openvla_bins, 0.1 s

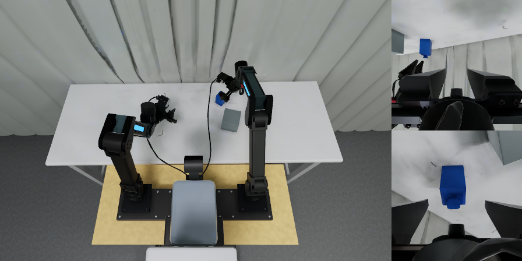R 167 -202 1192, -32 20 92, -63 68 -37, 83. L -128 -114 1109, 49 -45 74, -84 -48 27, 39. Camera 1081, -1 -46 -89

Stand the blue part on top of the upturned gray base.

128 128 128 128 128 128 255 128 128 128 128 128 128 122
